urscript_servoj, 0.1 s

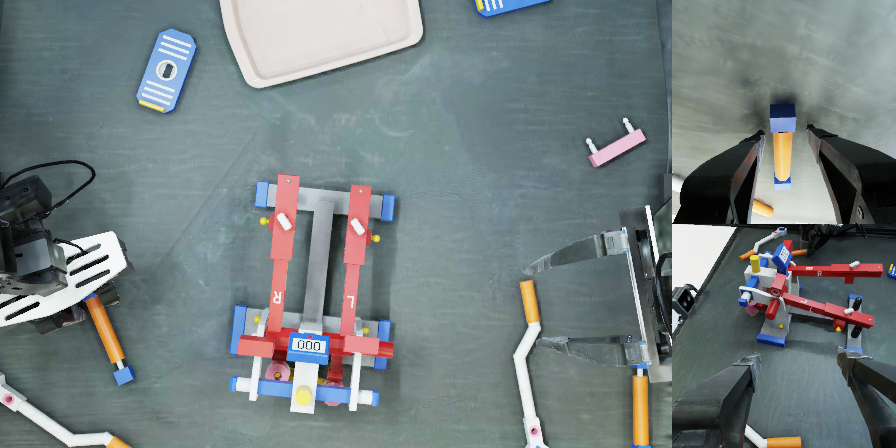R joints 8 -52 73 31 1 -30, -48 -195 185, -16 91 -39, 99 17 -1, 58. L joints -1 -13 64 -23 35 -98, -62 267 15, -23 -11 -97, 43 -90 0, 32. Camera 3 6 871, 3 -2 -100, 0 -100 2
servoj([0.1350, -0.9140, 1.2766, 0.5344, 0.0222, -0.5251]) # right
rq_move(4) # right
servoj([-0.0182, -0.2306, 1.1152, -0.4084, 0.6028, -1.7191]) # left
rq_move(117) # left

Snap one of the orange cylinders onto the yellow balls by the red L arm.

rq_move(0) # right
servoj([-0.0259, -0.2286, 1.1178, -0.4130, 0.6025, -1.7051]) # left
rq_move(132) # left
